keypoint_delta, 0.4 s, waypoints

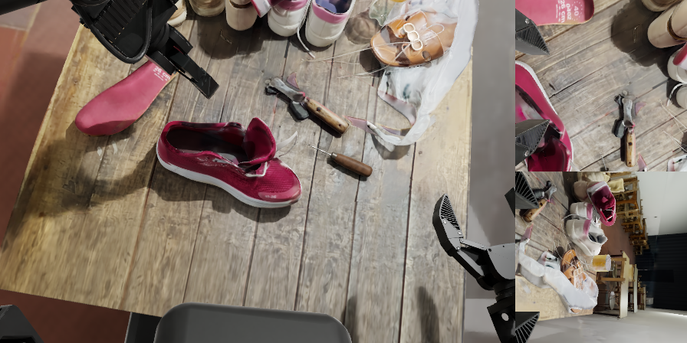R 391 641 166, -11 27 96, 99 2 11, 108. L -48 700 353, 34 94 5, 73 -23 -64, 77. Camera 859, 8 96 27, 100 -8 0

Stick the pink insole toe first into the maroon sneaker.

L439564569455533527442483538
